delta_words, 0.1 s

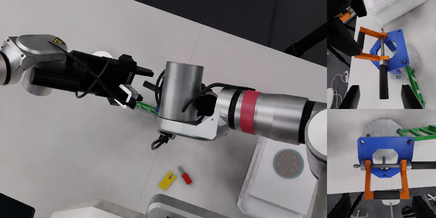R 59 883 181, 12 96 25, -89 0 46, 87. L -52 923 206, 83 55 -6, -39 50 -78, 58. Camera 1067, 0 99 16, 100 0 0

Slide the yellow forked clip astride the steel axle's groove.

R right 15 up 34 near 3 tipaway 0 open 1 L left 35 up 30 away 10 tipaway 0 open 1
